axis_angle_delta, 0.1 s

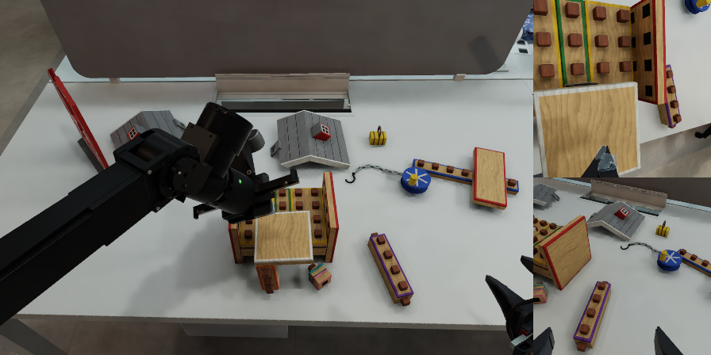R 239 -301 214, 84 44 -31, 46 -89 -1, 60. L 355 18 198, 30 -49 -82, -5 -87 50, 0. Camera -1 -1 701, 64 4 -77, 2 -100 -3

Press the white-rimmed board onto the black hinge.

right position: 0.0 0.0 0.0; gripper: 6.0
left position: -1.2 0.4 -0.4; rotation: 0.84 0.22 -0.50 11.9
